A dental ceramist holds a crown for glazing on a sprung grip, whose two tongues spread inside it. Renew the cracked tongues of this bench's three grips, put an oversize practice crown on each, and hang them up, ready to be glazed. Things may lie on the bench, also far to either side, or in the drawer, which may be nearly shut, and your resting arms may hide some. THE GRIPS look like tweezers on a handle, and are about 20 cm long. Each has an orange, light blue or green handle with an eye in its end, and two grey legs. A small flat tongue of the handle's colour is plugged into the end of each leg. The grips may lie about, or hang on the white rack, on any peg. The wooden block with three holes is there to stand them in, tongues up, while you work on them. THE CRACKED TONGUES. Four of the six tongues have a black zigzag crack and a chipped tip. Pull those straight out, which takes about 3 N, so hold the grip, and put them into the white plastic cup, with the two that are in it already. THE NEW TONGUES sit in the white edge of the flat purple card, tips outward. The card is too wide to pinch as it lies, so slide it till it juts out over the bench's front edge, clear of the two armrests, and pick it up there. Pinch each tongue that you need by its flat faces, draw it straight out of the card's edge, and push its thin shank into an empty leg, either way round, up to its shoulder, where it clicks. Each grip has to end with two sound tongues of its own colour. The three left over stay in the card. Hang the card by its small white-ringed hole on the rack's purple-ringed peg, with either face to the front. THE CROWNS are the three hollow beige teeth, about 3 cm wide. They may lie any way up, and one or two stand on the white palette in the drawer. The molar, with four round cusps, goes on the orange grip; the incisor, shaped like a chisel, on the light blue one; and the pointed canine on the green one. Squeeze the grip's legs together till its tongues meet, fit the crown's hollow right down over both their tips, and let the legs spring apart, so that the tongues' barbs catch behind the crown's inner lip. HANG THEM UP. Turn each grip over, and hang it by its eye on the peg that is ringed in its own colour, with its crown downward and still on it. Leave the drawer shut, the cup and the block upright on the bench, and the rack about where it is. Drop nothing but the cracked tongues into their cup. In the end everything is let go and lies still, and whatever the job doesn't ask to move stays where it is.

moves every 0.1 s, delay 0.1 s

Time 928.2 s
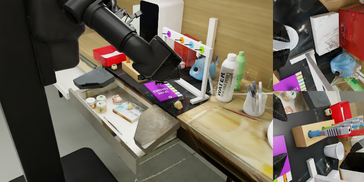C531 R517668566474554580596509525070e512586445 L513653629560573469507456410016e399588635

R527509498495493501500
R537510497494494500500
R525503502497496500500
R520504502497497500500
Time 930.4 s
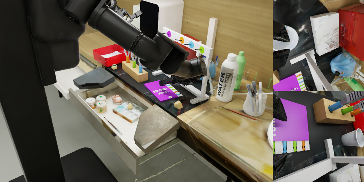C531 R539680565459563566590516541070e517592469 L513653629560573469507456410016e399588635

R503505502
R503505502
R498502500
R493502498500499500500
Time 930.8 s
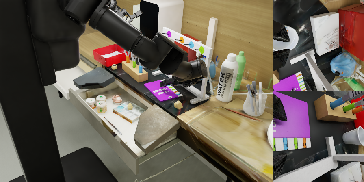C531 R540681565459563566590516541070e517593471 L513653629560573469507456410016e399588635

R489502495499495500500
R487502494499492500500
R486501494500490500500
R486501495500490500500
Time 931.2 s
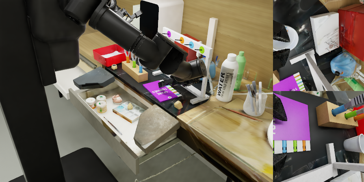C531 R535681563453563561585516550070e517593472 L513653629560573469507456410016e399588635

R484502494499489500500
R481502492499487500500
R482501492500487500500
R485502492500489501500
